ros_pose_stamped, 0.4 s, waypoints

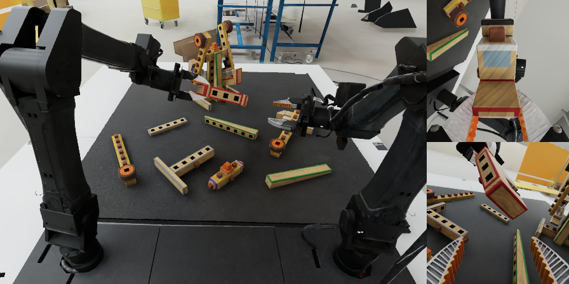R 348 -170 196, 39 92 -10, 89 -34 28, 63. L 382 46 247, 1 -96 -27, 49 -23 84, 31. Camera -218 11 557, 77 0 -64, 1 -100 1
right_pose: {position: {x: 0.3480, y: -0.1704, z: 0.1960}, orientation: {x: -0.553, y: -0.496, z: -0.605, w: 0.286}}
right_gripper: {position: 0.0631}
left_pose: {position: {x: 0.3817, y: 0.0460, z: 0.2468}, orientation: {x: 0.770, y: 0.204, z: -0.147, w: 0.587}}
left_gripper: {position: 0.0307}

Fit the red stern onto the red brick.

right_pose: {position: {x: 0.3626, y: -0.1564, z: 0.2075}, orientation: {x: -0.459, y: -0.576, z: -0.657, w: 0.161}}
right_gripper: {position: 0.0632}
left_pose: {position: {x: 0.3812, y: 0.0425, z: 0.2536}, orientation: {x: 0.766, y: 0.186, z: -0.148, w: 0.598}}
left_gripper: {position: 0.0196}
